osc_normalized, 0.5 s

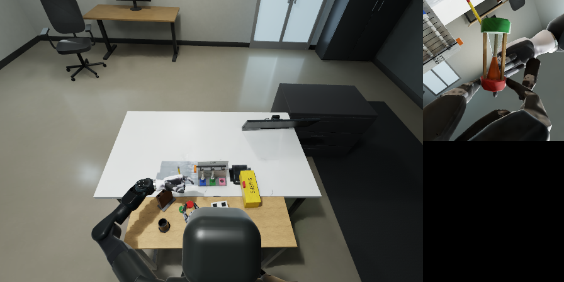R 350 127 233, 94 33 10, -33 80 50, 35, tips 5 94 178, 6 148 193, -8 97 125, -27 96 127, -46 98 126. L 400 141 310, -49 -71 50, 76 -63 -14, 54, tips 37 88 158, 40 163 168, 39 104 106, 57 107 99, 74 111 95. Camera -47 37 1144, 66 0 -75, 3 -100 3

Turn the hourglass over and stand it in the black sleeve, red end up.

[-0.094, 0.416, -0.132, -0.351, 0.028, -0.061, 0.50, 0.000, 0.000, 0.000, 0.000, 0.000, 0.000, 0.000, 0.000, 0.000, 0.000, 0.000, 0.000, 0.000, 0.000, 0.000, 0.007, -0.006, 0.014, 0.001, 0.016, 0.000, -0.27, 0.000, 0.000, 0.000, 0.000, 0.000, 0.000, 0.000, 0.000, 0.000, 0.000, 0.000, 0.000, 0.000, 0.000, 0.000]
